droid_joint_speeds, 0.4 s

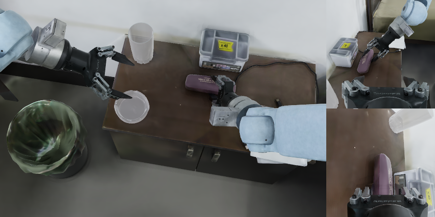R joints 39 70 -118 92 55 -11 26, 604 -36 468, 65 38 -66, 70 3 71, 49. L joints -7 -25 43 -89 -47 12 59, 495 162 625, 12 -78 -61, -99 -15 -1, 88. Camera 114 11 1384, 39 7 -92, 19 -98 0

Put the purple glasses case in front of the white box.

[0.01, -0.07, 0.04, 0.12, -0.03, -0.08, 0.02, 0.44, 0.00, 0.00, 0.00, 0.00, 0.00, 0.00, 0.00, 0.15]
